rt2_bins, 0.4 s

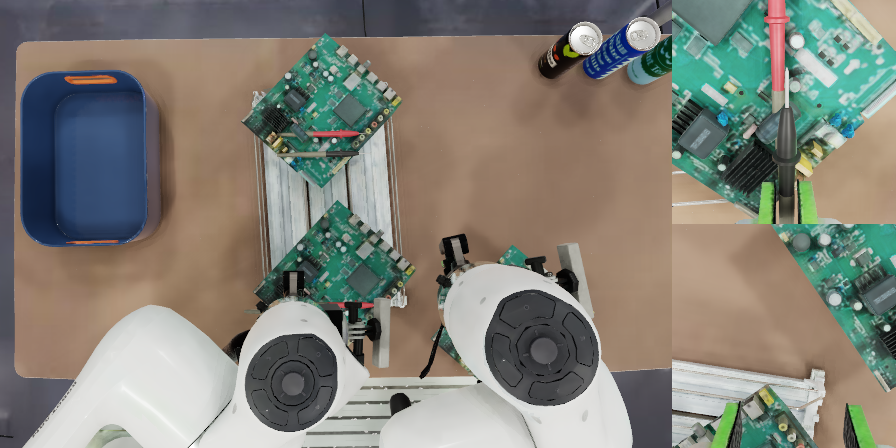R 394 -164 204, 3 -11 -99, -98 -21 0, 59. L 353 59 154, 0 8 -100, -100 1 0, 11. Camera 455 0 846, 4 -1 -100, -1 -100 1

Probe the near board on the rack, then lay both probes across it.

0 137 86 137 122 126 141 20 110 92 122 128 128 128 255
